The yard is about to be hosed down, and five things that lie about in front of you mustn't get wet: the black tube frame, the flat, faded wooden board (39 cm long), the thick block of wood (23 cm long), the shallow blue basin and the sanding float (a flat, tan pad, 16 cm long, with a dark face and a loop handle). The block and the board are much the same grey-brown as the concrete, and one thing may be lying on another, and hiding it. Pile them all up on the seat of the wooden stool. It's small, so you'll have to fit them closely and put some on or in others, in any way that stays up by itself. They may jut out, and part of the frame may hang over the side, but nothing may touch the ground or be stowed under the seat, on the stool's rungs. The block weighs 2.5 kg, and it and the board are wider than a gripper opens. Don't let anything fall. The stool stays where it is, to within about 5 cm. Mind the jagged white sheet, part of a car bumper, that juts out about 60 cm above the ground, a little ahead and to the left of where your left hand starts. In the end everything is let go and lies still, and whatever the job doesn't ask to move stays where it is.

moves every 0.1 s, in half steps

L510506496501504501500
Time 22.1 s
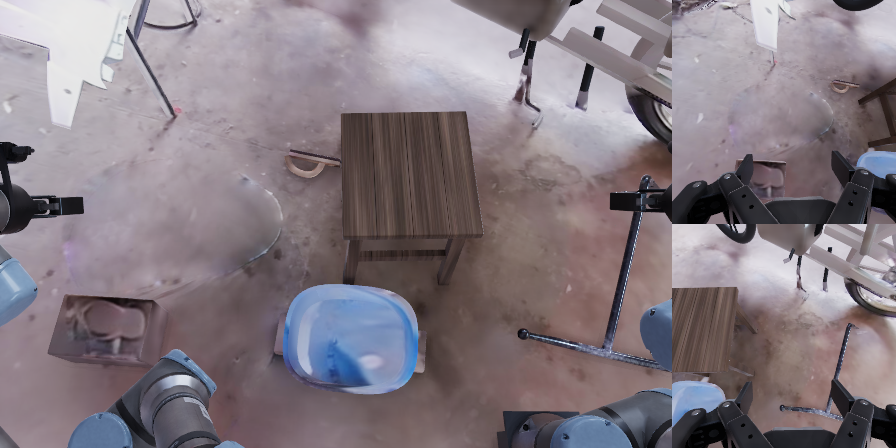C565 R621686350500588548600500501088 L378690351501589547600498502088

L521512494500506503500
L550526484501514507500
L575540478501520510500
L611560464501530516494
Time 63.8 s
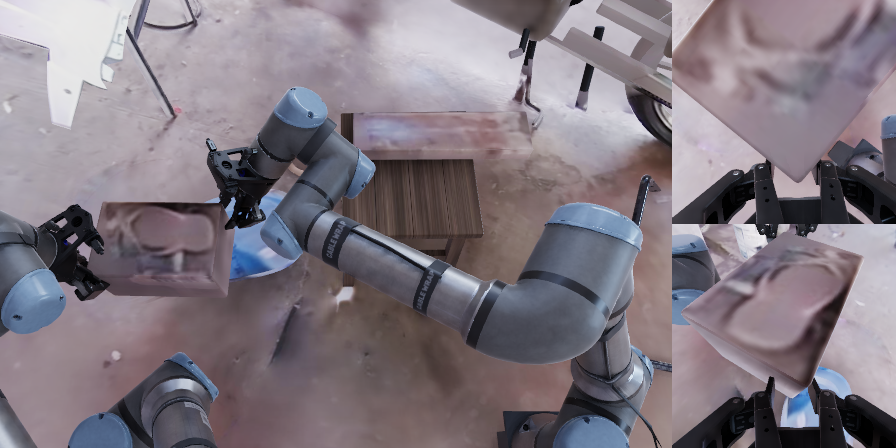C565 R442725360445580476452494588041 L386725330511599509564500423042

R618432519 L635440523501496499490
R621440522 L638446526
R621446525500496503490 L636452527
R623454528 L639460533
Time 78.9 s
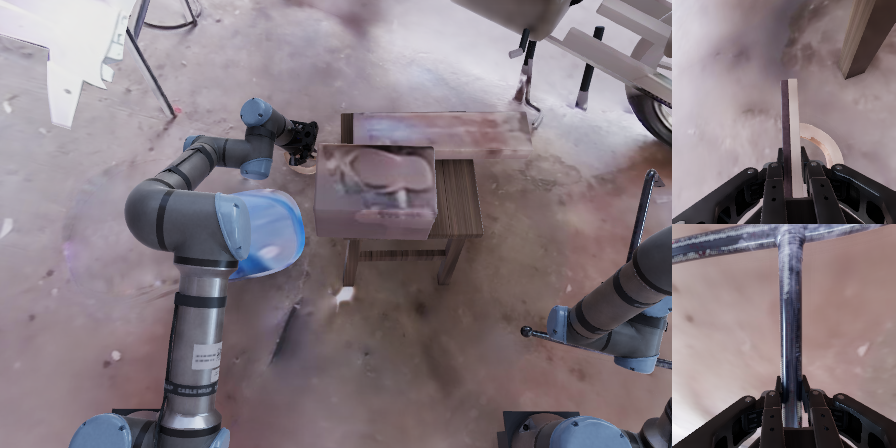C565 R683819349532590530408522533023 L478827461540590518478528407020

R501478501 L500474503
R503486500 L500482503
R501492499 L500486503
R500494500 L498490504
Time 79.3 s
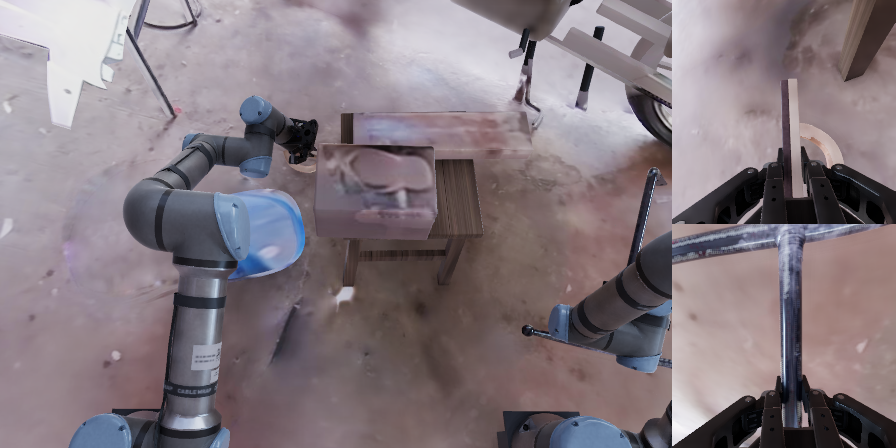C565 R683817349532590530408522534023 L478825461540590518478528407020

R500496500 L500492503
R500496500 L500494503
L500496503
R501496501
R501496501
R501496501
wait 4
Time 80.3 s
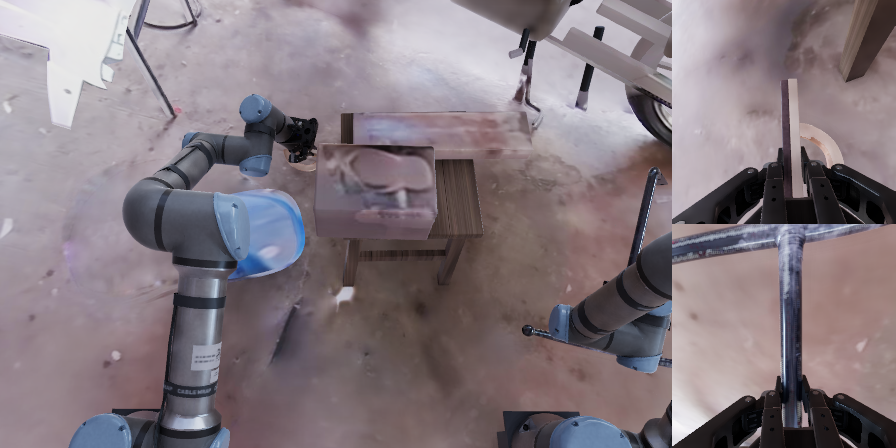C565 R683817349532590530408522534023 L478824461540590518478528407020

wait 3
R500490503500506500490 L496498496
R498480504500510500490 L493496493
R500454508499524501490 L488492484500496500490
R499430514499536501490 L483486478500494500490
R499394523497554503490 L474480469500490500490
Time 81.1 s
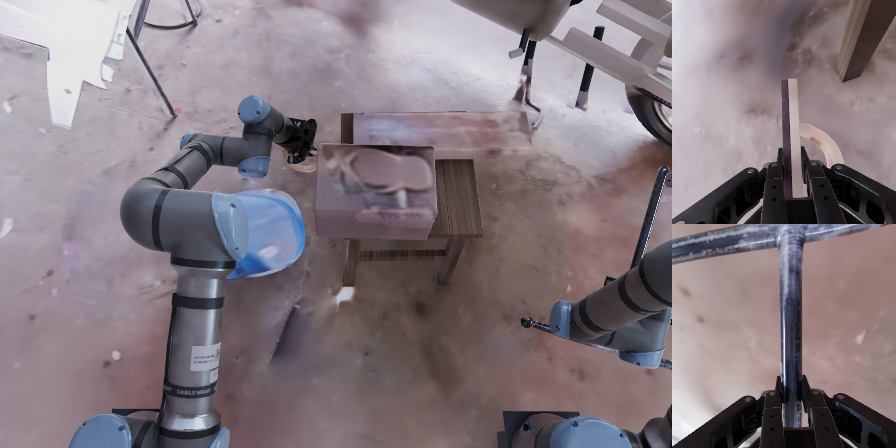C565 R683812349534590526411522541023 L477823460540590518479528407020

R500364530496568504490 L466474460500486500490
R498336537495580507490 L460468453501484501490
R497316541495590507490 L456464446501482501490
R494302546494594511490 L452462441501480501490
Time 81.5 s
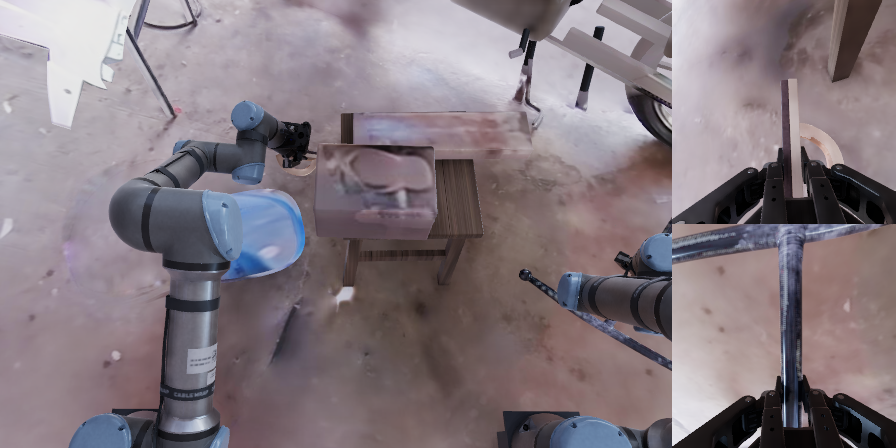C565 R683795354538592513428520566023 L472819455538590521484529405020

R492294551495598513490 L452462438500480500490
R491290555494598517490 L450460437500480500490
R488290558495598518490 L450460437500480500490
R485290560495598521490 L449462436500480500490
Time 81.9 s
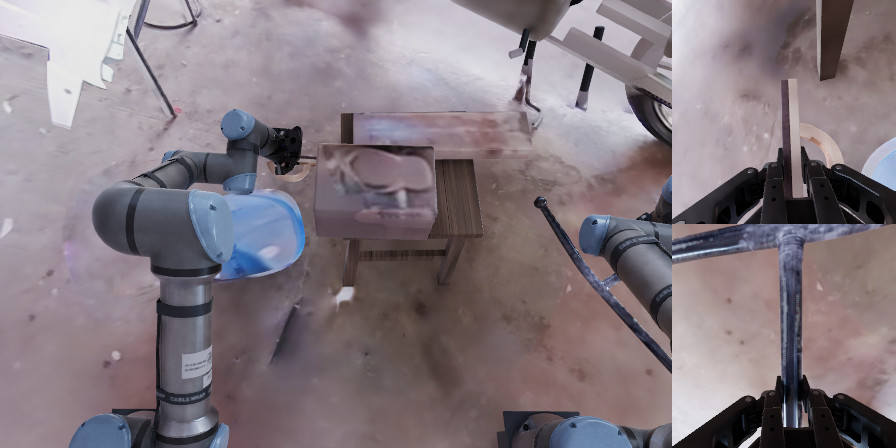C565 R683771361534594496459519589023 L466815447536590524492529404020

R483290562496598522490 L449464436500480500490
R476294566498600524490 L448470434500482500490
R470298568499600525490 L448474434500482500490
R456310573500602527490 L448480431500484500490
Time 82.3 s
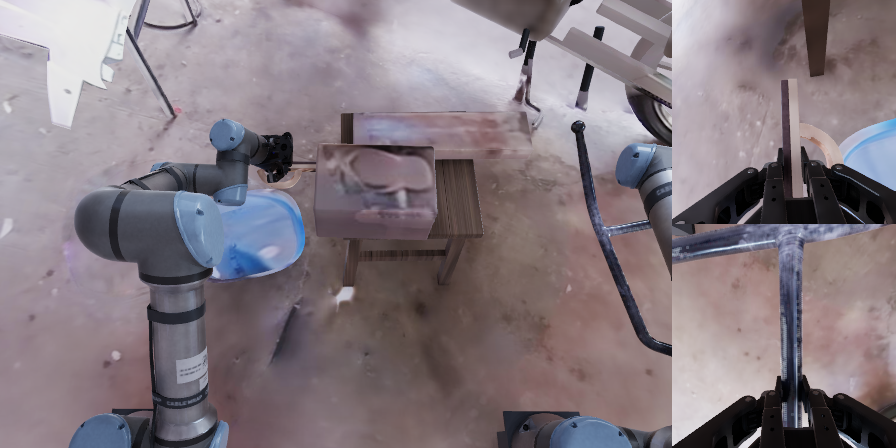C565 R680746369520597484496517598023 L460811440534590527500529404020

R441316578503602527490 L449486430500486500490
R423328584506604527490 L449494427500488500490
R408338590510606529490 L449498427500488500490
R393356590513608526490 L449502427500488500490
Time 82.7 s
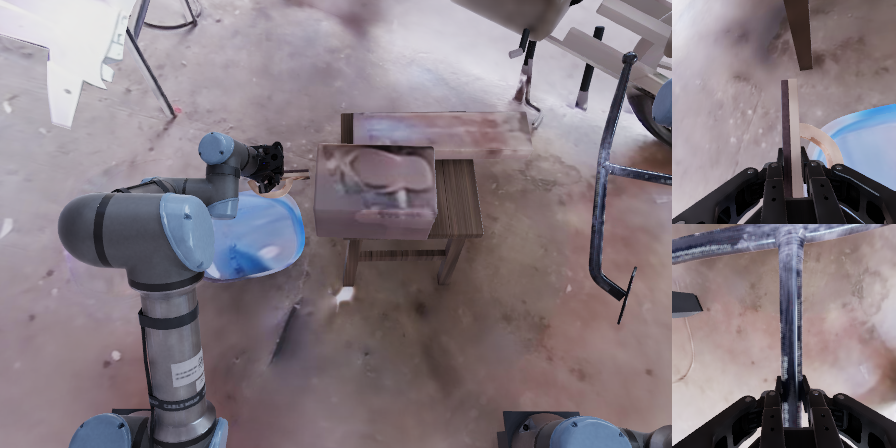C565 R672725379501598482536516592023 L454809431533590529505528404020

R380372588516608526490 L448502426500488500490
R366394582519610523490 L448504426500490500490
R355414576520610522490 L449504424501490501490
R344438564522610518490 L449504424501490501490
